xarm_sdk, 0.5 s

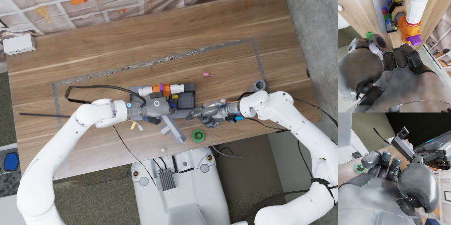R 425 -92 268, -32 94 -12, -17 7 98, 58, tips -57 -125 241, -55 -197 241, -11 -127 172, 11 -127 167, 23 -134 139. L 461 7 260, 5 -5 -100, 41 -91 7, 36, tips -74 142 220, -75 192 222, -32 148 127, -13 151 125, 2 166 111. Camera 290 20 1384, 16 -3 -99, -21 -98 0
right.set_servo_cartesian([424.9, -92.3, 268.5, 97.0, 7.8, -160.0])
right.set_gripper_position(515)
right.move_thumb(-57.3, -125.1, 240.9)
right.move_index(-54.7, -196.8, 240.5)
right.move_middle(-10.8, -127.2, 172.5)
right.move_ring(10.7, -126.6, 166.7)
right.move_little(22.8, -133.9, 139.4)
left.set_servo_cartesian([461.2, 7.1, 260.1, 176.1, -1.4, 24.5])
left.set_gripper_position(327)
left.move_thumb(-73.9, 141.9, 220.0)
left.move_index(-75.0, 192.4, 221.9)
left.move_middle(-32.0, 147.9, 127.4)
left.move_ring(-13.1, 150.7, 125.4)
left.move_little(1.9, 165.8, 111.3)

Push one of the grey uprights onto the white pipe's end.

right.set_servo_cartesian([423.2, -92.5, 266.5, 96.6, 7.0, -159.8])
right.set_gripper_position(533)
right.move_thumb(-57.0, -125.5, 240.9)
right.move_index(-54.4, -196.2, 240.5)
left.set_servo_cartesian([454.4, -13.2, 265.1, 175.9, -1.6, 22.4])
left.set_gripper_position(0)
left.move_index(-74.9, 192.3, 221.9)
left.move_ring(-13.1, 150.7, 125.3)
